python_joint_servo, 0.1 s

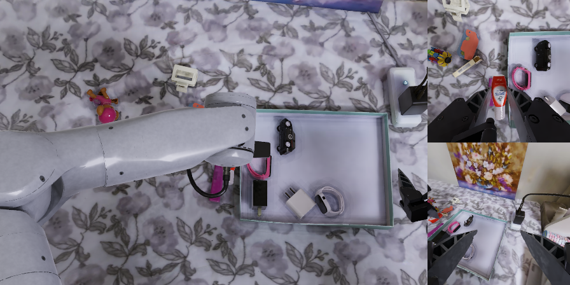R joints 13 26 -45 -132 65 15 -7, 360 -299 205, 80 22 -56, 28 -96 2, 78. L joints 14 -66 13 -90 -152 18 68, 403 20 76, 13 -1 -99, -2 -100 0, 26. Camera 97 40 1091, 32 1 -95, 3 -100 0
right.servo_j([0.230, 0.450, -0.780, -2.308, 1.142, 0.253, -0.119])
right.gripper.move(0.078)
left.servo_j([0.241, -1.152, 0.222, -1.577, -2.657, 0.313, 1.189])
left.gripper.move(0.026)

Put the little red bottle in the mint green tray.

left.servo_j([0.236, -1.237, 0.230, -1.522, -2.623, 0.403, 1.154])
left.gripper.move(0.000)
